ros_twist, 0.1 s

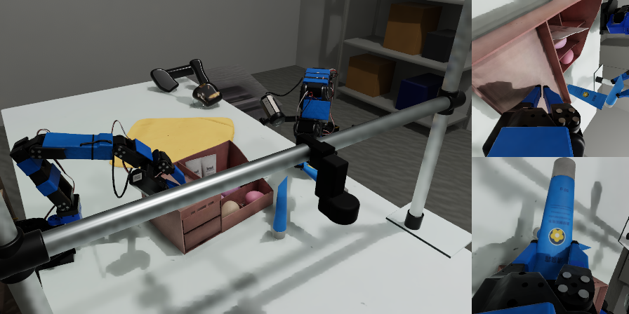R -161 -162 155, -42 39 -82, -43 71 55, 38. L -55 60 115, -15 -69 -71, -15 -69 71, 6. Camera -674 271 554, 76 -41 -51, -47 -88 0

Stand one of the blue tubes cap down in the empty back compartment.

right_twist: {linear: {x: 0.169, y: 0.086, z: 0.040}, angular: {x: 0.73, y: -0.77, z: 0.62}}
right_gripper: {position: 0.000}
left_twist: {linear: {x: 0.002, y: 0.000, z: 0.004}, angular: {x: 0.00, y: 0.00, z: 0.00}}
left_gripper: {position: 0.005}
